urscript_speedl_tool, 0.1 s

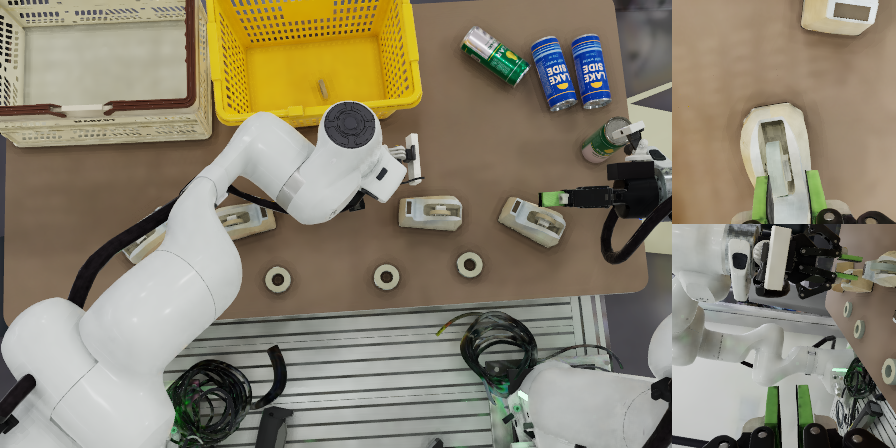R 338 1207 244, -100 0 -5, -1 98 19, 14. L 15 1316 297, 0 100 0, 20 0 -98, 24. Camera 1420, -1 99 17, 100 1 0

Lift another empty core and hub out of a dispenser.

speedl(in_tool([-0.004, -0.007, -0.054, 0.04, -0.04, 0.63]), a=5) # right
rq_move(216) # right
speedl(in_tool([0.242, 0.106, 0.011, 0.01, -0.04, 0.39]), a=5) # left
rq_move(187) # left
